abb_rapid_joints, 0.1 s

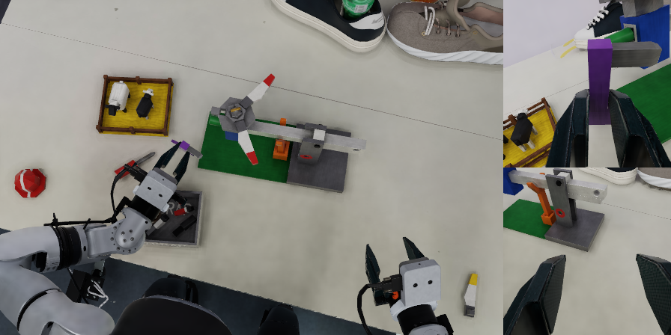R joints 24 -48 -44 -38 54 46 32, 247 -226 151, 83 43 -36, 46 -89 -1, 54. L joints -35 67 -78 -13 -39 -24 48, 327 133 93, 97 -24 -3, -24 -92 -30, 14. Camera 79 -60 947, 28 8 -96, 27 -96 0
T_ROB_R: MoveAbsJ [24.4,-47.7,-44.3,-37.7,54.4,45.7,31.6], vmax, fine, tool0;
T_ROB_R: g_MoveTo 53.8;
T_ROB_L: MoveAbsJ [-34.6,67.1,-77.5,-12.9,-38.8,-23.9,47.9], vmax, fine, tool0;
T_ROB_L: g_MoveTo 14.3;

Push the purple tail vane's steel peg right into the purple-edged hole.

T_ROB_R: g_MoveTo 54.1;
T_ROB_L: MoveAbsJ [-37.1,58.4,-75.3,-9.8,-47.7,-18.7,51.6], vmax, fine, tool0;
T_ROB_L: g_MoveTo 0.0;
